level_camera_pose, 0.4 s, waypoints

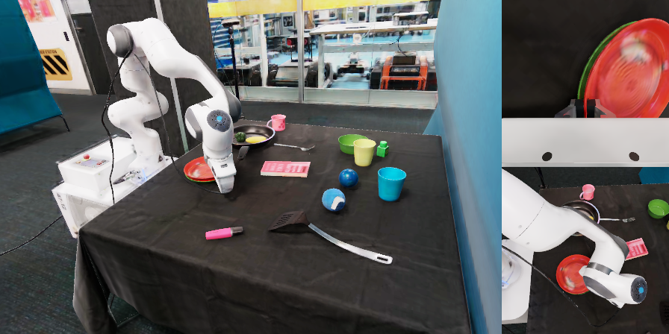R -166 521 935, -19 88 44, -35 -48 81, 3. Camera 558, -4 47 88, 100 9 0
R458630484481588544465452581003

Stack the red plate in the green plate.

R459630484481588543464453580028
